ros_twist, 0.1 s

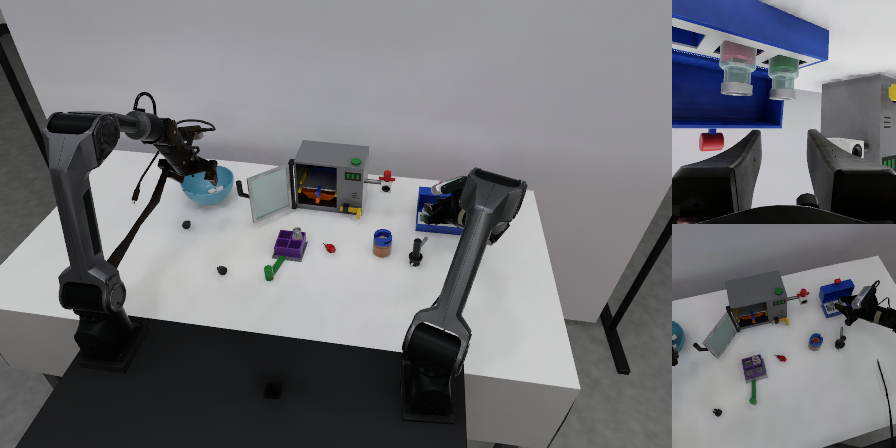R 532 -303 95, 75 53 -40, -59 81 -4, 32. L 461 307 155, 46 -3 -89, -1 100 -4, 86. Camera -498 -229 888, 75 13 -65, 18 -98 0

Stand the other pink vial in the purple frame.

right_twist: {linear: {x: 0.008, y: -0.042, z: -0.011}, angular: {x: 0.08, y: -0.02, z: 0.10}}
right_gripper: {position: 0.033}
left_twist: {linear: {x: 0.000, y: 0.000, z: 0.000}, angular: {x: 0.00, y: 0.00, z: 0.00}}
left_gripper: {position: 0.086}
